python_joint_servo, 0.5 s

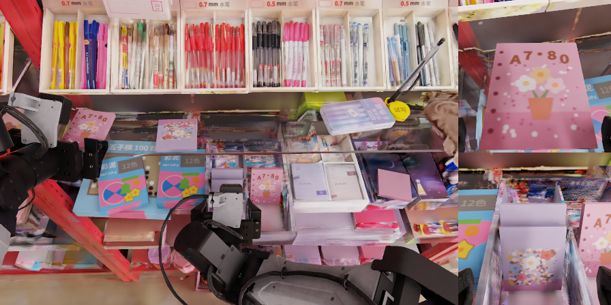R joints 59 92 38 12 53 35, 295 2 107, 91 -3 -40, -2 -100 2, 90. L joints 17 66 61 -34 21 16, 345 275 263, 81 -13 -58, -16 -99 0, 97. Camera 5 8 712, 57 -2 -82, -2 -100 1
right.servo_j([1.033, 1.609, 0.661, 0.208, 0.930, 0.608])
right.gripper.move(0.090)
left.servo_j([0.302, 1.146, 1.069, -0.588, 0.372, 0.287])
left.gripper.move(0.097)

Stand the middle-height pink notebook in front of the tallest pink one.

left.servo_j([0.302, 1.146, 1.069, -0.588, 0.374, 0.286])
left.gripper.move(0.077)
